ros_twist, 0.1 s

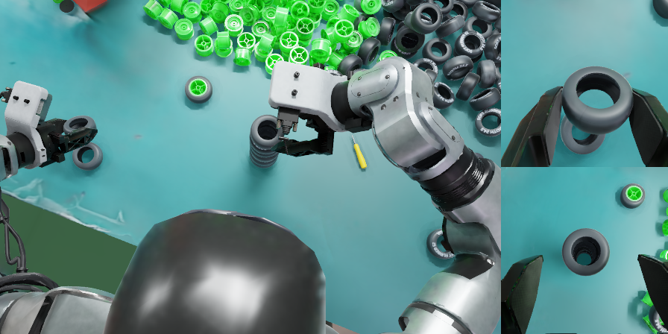R 279 -7 191, -4 62 -79, 100 3 -2, 71. L 245 314 69, 59 -32 -74, -18 -95 26, 47. Camera 96 2 722, 21 4 -98, 19 -98 0

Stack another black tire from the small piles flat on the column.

right_twist: {linear: {x: 0.000, y: 0.000, z: 0.000}, angular: {x: 0.00, y: 0.00, z: 0.00}}
right_gripper: {position: 0.072}
left_twist: {linear: {x: 0.000, y: 0.000, z: 0.000}, angular: {x: 0.02, y: 0.02, z: 0.01}}
left_gripper: {position: 0.036}
